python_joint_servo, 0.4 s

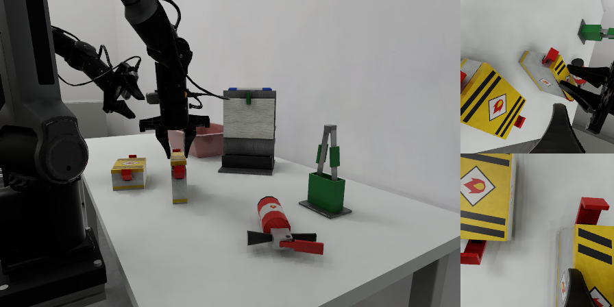R joints 28 92 -48 25 34 -60, 261 -97 96, 17 35 -92, 93 -36 4, 31. L joints -29 65 -32 -68 25 -4, 218 65 189, 38 -73 -57, 27 -50 82, 53. Camera -6 -723 243, 53 82 -22, 84 -55 0
right.servo_j([0.484, 1.614, -0.830, 0.433, 0.590, -1.041])
right.gripper.move(0.031)
left.servo_j([-0.508, 1.135, -0.550, -1.184, 0.441, -0.070])
left.gripper.move(0.053)

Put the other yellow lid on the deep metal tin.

right.servo_j([0.440, 1.614, -0.769, 0.626, 0.540, -1.249])
right.gripper.move(0.000)
left.gripper.move(0.054)
